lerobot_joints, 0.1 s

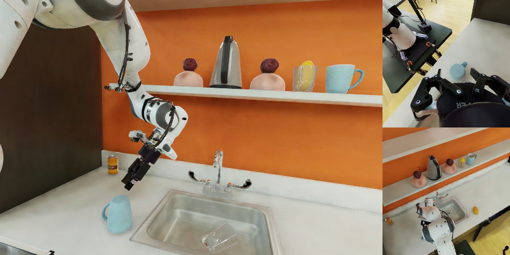R joints -2 26 -6 -114 20 100 32, 437 20 261, -55 40 -74, 74 64 -20, 87. Camera -90 -349 576, 95 25 -16, 27 -96 5
{"j1.pos": -2.4, "j2.pos": 26.3, "j3.pos": -5.8, "j4.pos": -113.6, "j5.pos": 20.0, "j6.pos": 99.7, "j7.pos": 31.7, "grip.pos": 100}

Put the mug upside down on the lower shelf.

{"j1.pos": -9.1, "j2.pos": 38.3, "j3.pos": -2.8, "j4.pos": -101.3, "j5.pos": 23.4, "j6.pos": 89.2, "j7.pos": 16.7, "grip.pos": 100}
